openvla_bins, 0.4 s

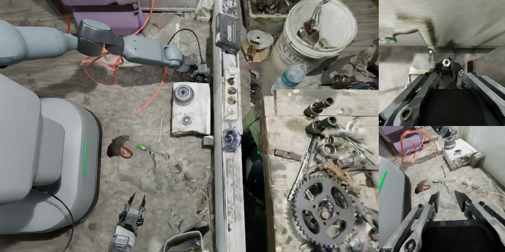R -205 288 922, 11 -59 80, 96 27 6, 39. L 91 -262 1272, 58 20 79, 0 97 -24, 19. Camera 1185, -1 -24 -97

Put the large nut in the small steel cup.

128 128 128 128 128 128 99 123 126 122 128 128 128 0
